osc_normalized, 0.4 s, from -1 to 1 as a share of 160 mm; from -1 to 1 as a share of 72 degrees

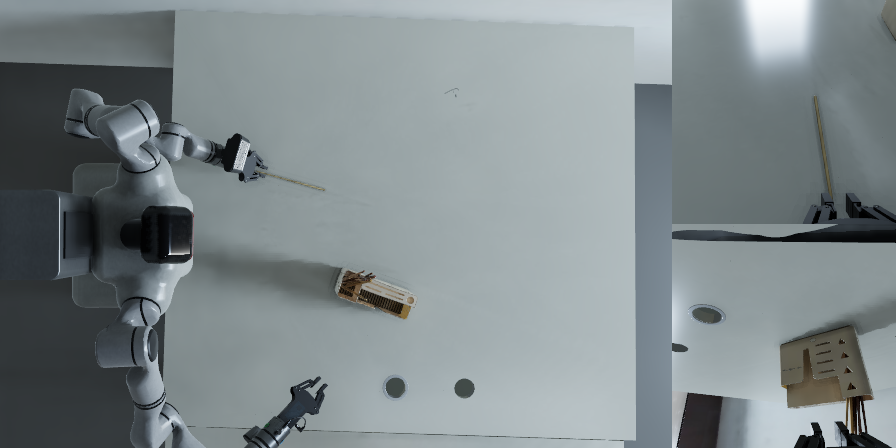R 386 -378 237, 66 60 -45, -67 75 1, 17. L 228 177 42, 61 -18 -77, -28 -96 -1, 17. Camera 363 2 1999, 4 1 -100, 100 0 4

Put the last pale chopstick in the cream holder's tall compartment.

[0.000, 0.000, 0.000, 0.000, 0.000, 0.000, 0.42, 0.004, -0.007, -0.004, -0.005, 0.001, 0.004, 0.42]
